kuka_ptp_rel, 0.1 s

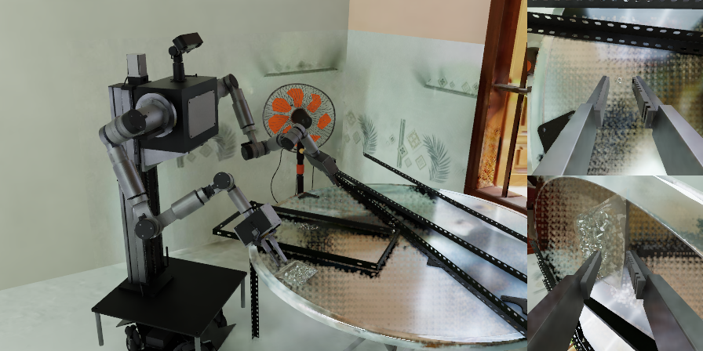R joints 120 -80 -113 -98 -6 87 126, 501 -300 28, 67 -18 -72, -70 19 -69, 26. L joints -119 -107 128 -83 31 109 -74, 546 293 86, 41 41 -81, 71 -71 1, 24. Camera 947 -1675 845, -32 88 -34, 94 34 0

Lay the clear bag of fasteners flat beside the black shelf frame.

R: PTP_REL {A1 0.39, A2 -0.26, A3 0.25, A4 -2.19, A5 0.01, A6 2.48, A7 -0.67}
R: GRIP(26.7)
L: GRIP(24.9)
